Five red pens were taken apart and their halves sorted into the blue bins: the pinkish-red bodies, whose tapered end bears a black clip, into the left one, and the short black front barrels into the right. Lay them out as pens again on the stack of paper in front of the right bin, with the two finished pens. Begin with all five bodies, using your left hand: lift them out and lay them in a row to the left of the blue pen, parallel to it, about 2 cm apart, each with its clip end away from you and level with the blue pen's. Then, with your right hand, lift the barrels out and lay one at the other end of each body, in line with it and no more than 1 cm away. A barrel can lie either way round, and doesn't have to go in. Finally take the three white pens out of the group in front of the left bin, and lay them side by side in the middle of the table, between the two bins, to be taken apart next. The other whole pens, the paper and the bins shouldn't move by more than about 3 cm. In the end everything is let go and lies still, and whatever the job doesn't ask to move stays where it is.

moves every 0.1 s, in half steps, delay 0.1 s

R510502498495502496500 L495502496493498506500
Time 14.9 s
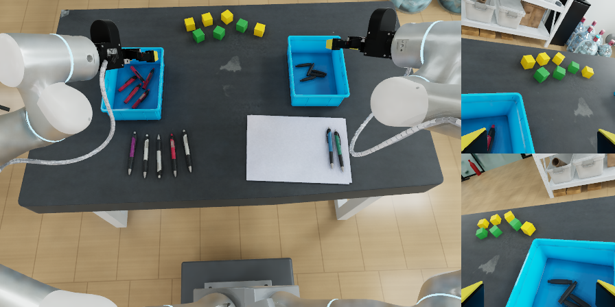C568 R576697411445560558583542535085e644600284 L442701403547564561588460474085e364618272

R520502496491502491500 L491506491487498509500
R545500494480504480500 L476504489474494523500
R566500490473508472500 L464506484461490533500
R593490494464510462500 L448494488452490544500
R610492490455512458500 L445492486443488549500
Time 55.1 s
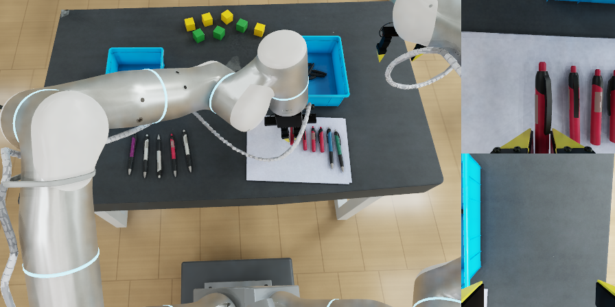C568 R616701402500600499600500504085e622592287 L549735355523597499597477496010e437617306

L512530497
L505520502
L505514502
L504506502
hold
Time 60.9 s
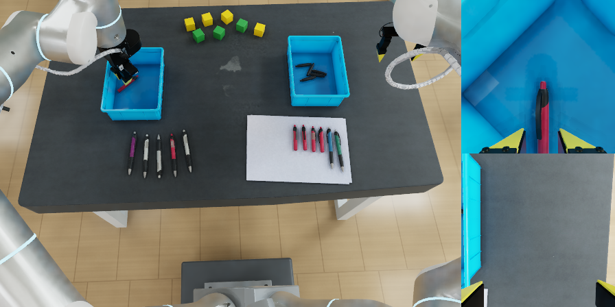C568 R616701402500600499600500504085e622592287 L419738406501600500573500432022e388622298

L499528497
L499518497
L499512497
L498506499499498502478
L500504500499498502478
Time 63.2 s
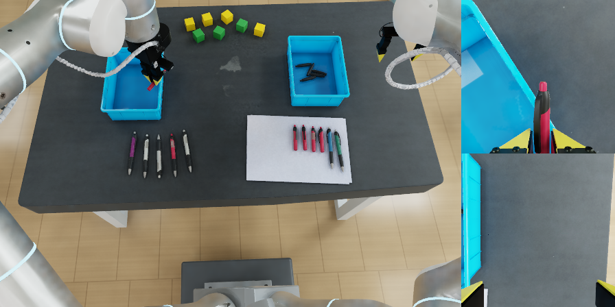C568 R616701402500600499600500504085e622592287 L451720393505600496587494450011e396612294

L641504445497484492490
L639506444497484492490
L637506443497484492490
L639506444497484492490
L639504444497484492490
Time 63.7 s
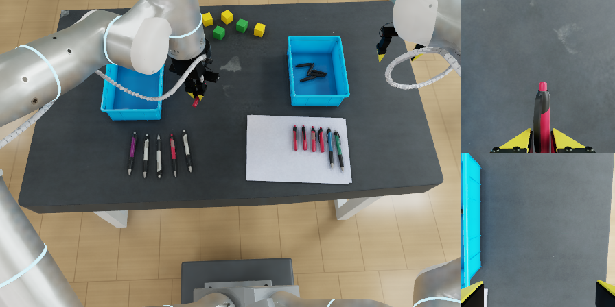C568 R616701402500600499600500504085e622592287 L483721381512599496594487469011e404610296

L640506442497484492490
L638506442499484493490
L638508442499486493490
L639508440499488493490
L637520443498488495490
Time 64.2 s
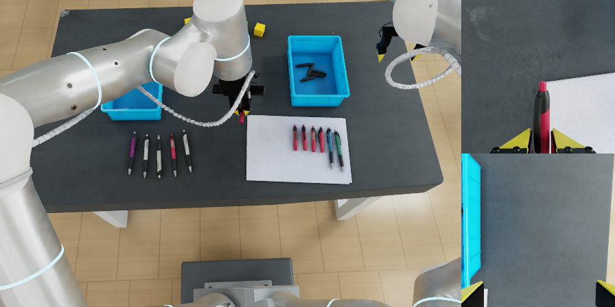C568 R616701402500600499600500504085e622592287 L518723369520598498597480488011e417611300

L635530444498490495490
L615548453498492495490
L594558461499494497490
L561560477
L539554487500498500490
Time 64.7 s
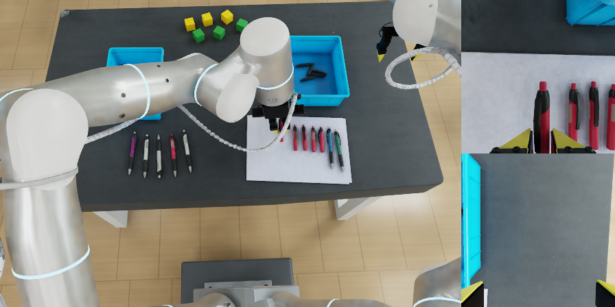C568 R616701402500600499600500504085e622592287 L541732360524597499597476497011e430615305

L521538498
L509530500
L505518502
L503512503
L503504503
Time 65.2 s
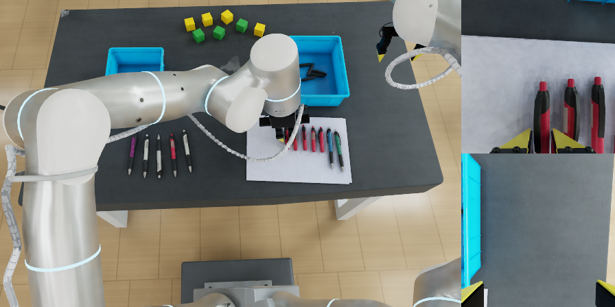C568 R616701402500600499600500504085e622592287 L545740358523597499597477498011e436619308

L500500504
L500498504
L500498504
L501498503
hold
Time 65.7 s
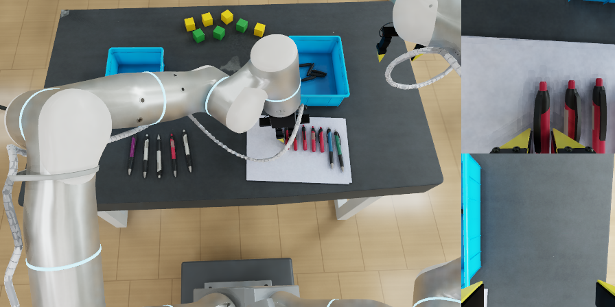C568 R616701402500600499600500504085e622592287 L545740358524597499597476498011e436620308

hold
hold
L502498501500500500514
L500500500500500500505
L500500500
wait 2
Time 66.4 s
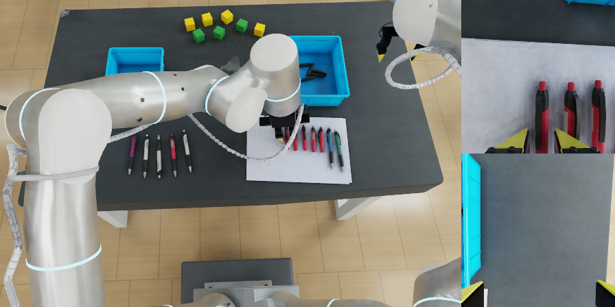C568 R616701402500600499600500504085e622592287 L545740359524597499597476498016e436620308

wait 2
L499496497
L499494497
L496486498
L496478500
L485462500
L473450497
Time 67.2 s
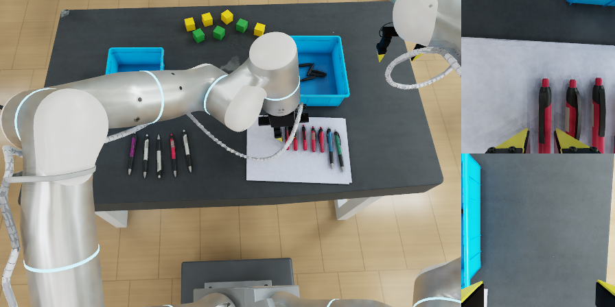C568 R616701402500600499600500504085e622592287 L544737358523597499597477498016e432617306

L434446486501498503500
L401450475500498504500
L373458469501498507507
L360464465502496510507
R490502502 L357464462501496512505
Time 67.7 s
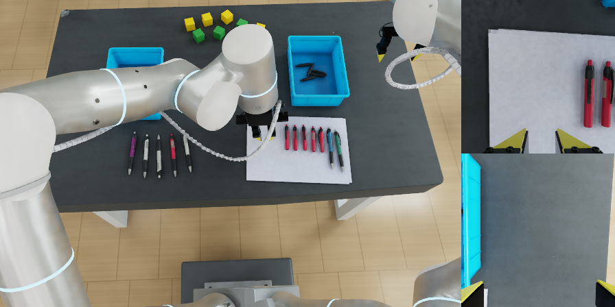C568 R616701402500600499600500504085e621592288 L521728352518598499598482499022e418607295

R479504502 L360462461500496511500
R448510503 L361462464500494511500
R426516504 L361464464501494512500
R395522505 L361462464502496510500
R375524505 L363462463502496510500
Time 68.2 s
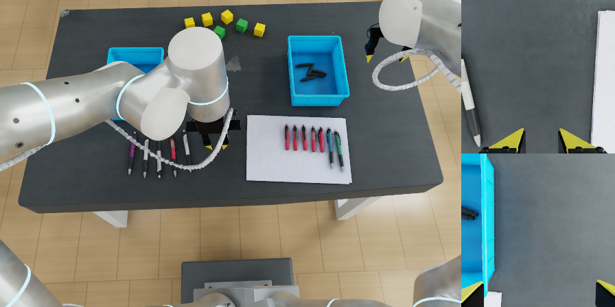C568 R604704403500600500600500503085e615593290 L487721342508600499600492501022e399597276

R366526505 L363462464500494509500
R363526506 L365462463501494507500
R384522505 L382466471502494505500
R401520506 L398470474503496503500
R432514505 L431478482
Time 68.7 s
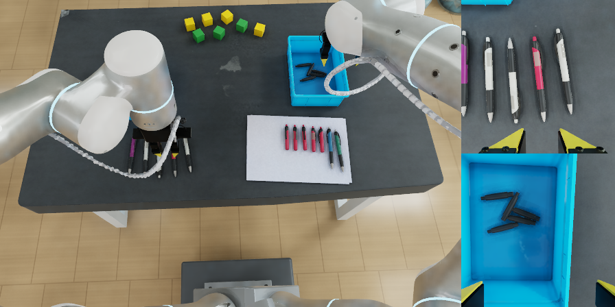C568 R576709404500600499600500504085e602595295 L457714334500600499600500503022e384594256

R454508504 L455484488
R479504502 L481492494
R493502501 L493496497
hold
hold
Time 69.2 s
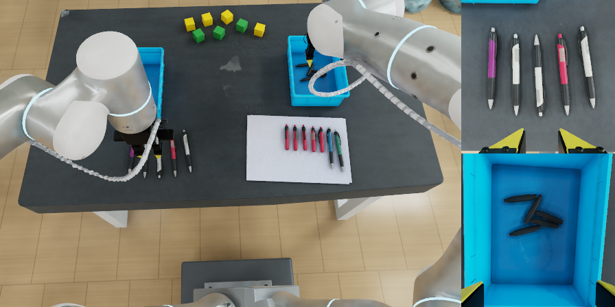C568 R570710404501600500600499505085e598596296 L452712332501600500600499504022e379594248

hold
R498506505502508501460
R494510513500514500460
R494520524500530500460
R491526535500548500470
R490532542500564500483
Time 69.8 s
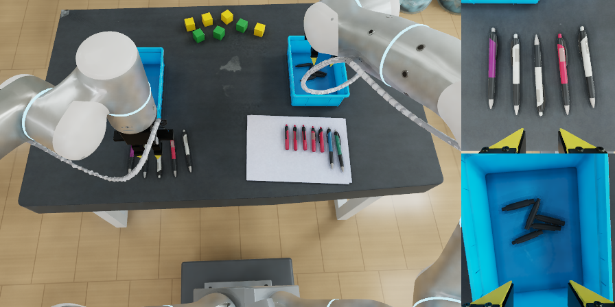C568 R568713407499600500599501486034e594598299 L452712332501600500600499504022e379594248

R490532546501574498494
R490532546499578497500
R490532546499578497500
R490532551502578496500
R491532549502578496500
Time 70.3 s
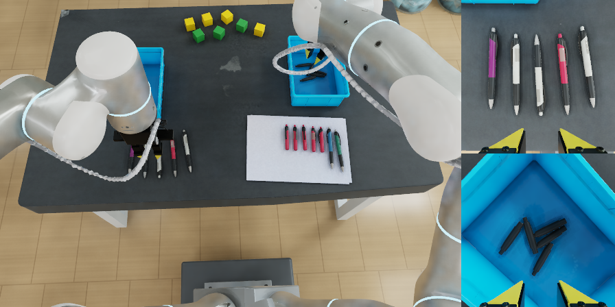C568 R564721416499600499566500425023e583607306 L452712332501600500600499504022e379594248

R491530544501566498500
R492530542501554498500
R495522535501534498500
R497518525501518498500
R499508513501508498500
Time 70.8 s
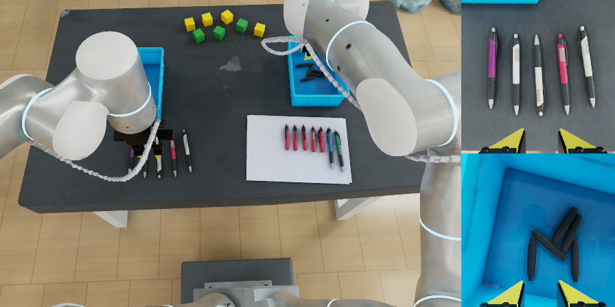C568 R561727426500600500521500402023e576617312 L452712332501600500600499504022e379594248

R502502505
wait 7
R502510501
R503520499
R503544497
R502562495
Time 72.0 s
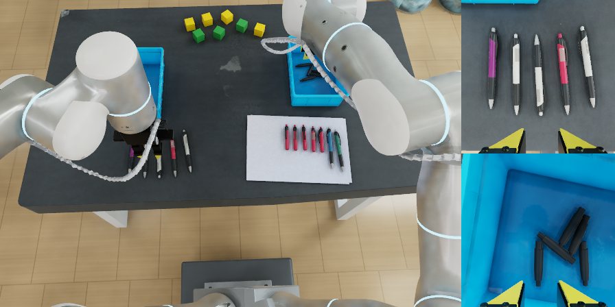C568 R562730428500600501520501402023e575619314 L452712332501600500600499504022e379594248

R501564492
R500554491
R498536495
R497526497
R496516498
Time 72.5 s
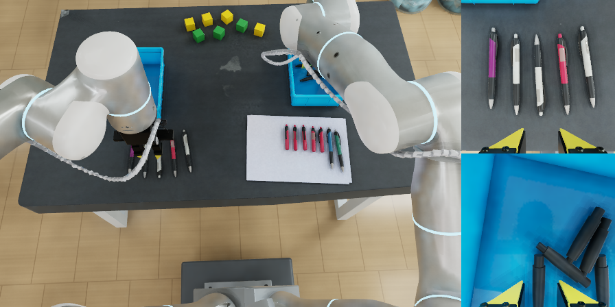C568 R562741427501600500520500402023e574623316 L452712332501600500600499504022e379594248

R496512498
R496506498499500502477
R496502498501500503477
R496500498501500503490
R497500497499500502491
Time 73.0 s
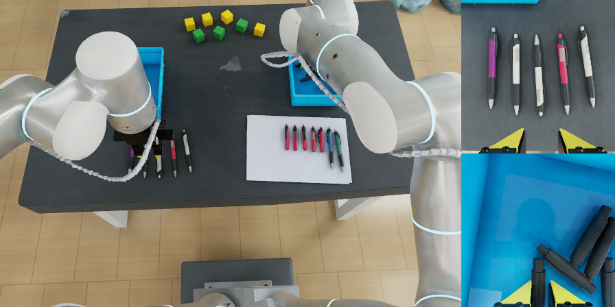C568 R562743427500600500519500402009e574624317 L452712332501600500600499504022e379594248

R496500498500500500491
R496500498500500500491
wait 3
R498494499
R498490499
R499470502
R501454503
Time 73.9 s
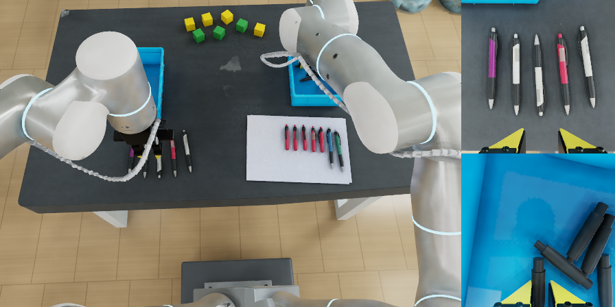C568 R562742426500600499519500402009e574623316 L452712332501600500600499504022e379594248

R502424490502490501491
R504404477502480501491
R504408438502468501491
R505422406502460501491
R507452372498456499491
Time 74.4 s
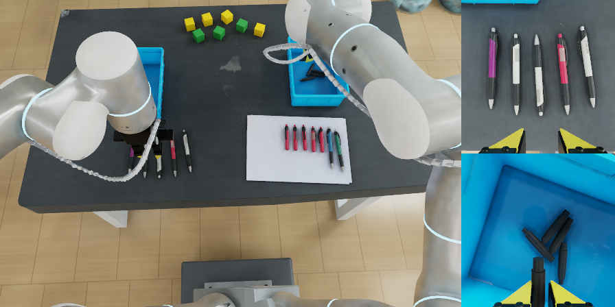C568 R562723416500600501541501409009e579608305 L452712332501600500600499504022e379594248

R509472359498450499491
R512490352497446501491
R513500350496446500491
R512504352496446498491
R509504353498444499491
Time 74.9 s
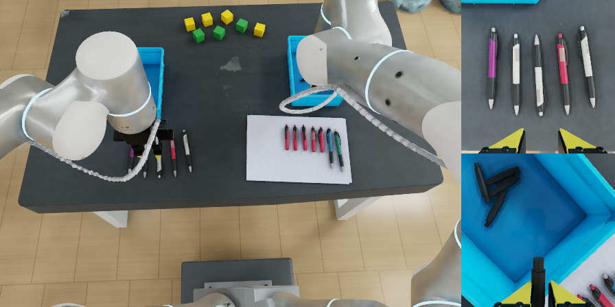C568 R564720384500600501579500439009e589589285 L452712332501600500600499504022e379594248

R507504352497444501491
R510506351496446500491
R512506352497450501491
R510506351497454501491
R511510364498464499491
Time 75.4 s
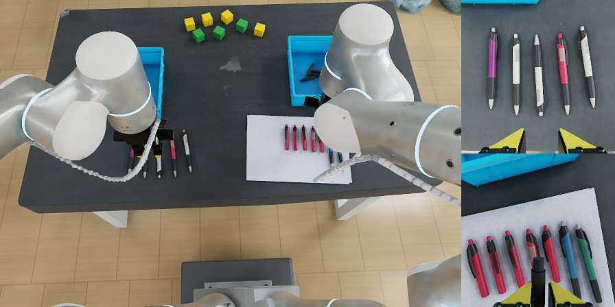C568 R566720354500600501598500478009e601579268 L452712332501600500600499504022e379594248

R510514381498472499491
R507520422498482499491
R504526456497490501491
R505518485
R504508495e485498500
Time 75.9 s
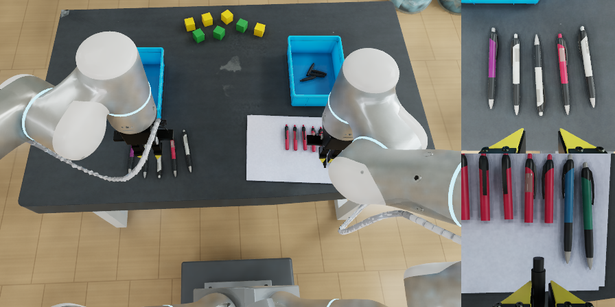C568 R567724335500600500600500496009e607576258 L452712332501600500600499504022e379594248

Re485498495
R500498504
R500498504
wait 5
R501510507501500494491
R501518513500500489491
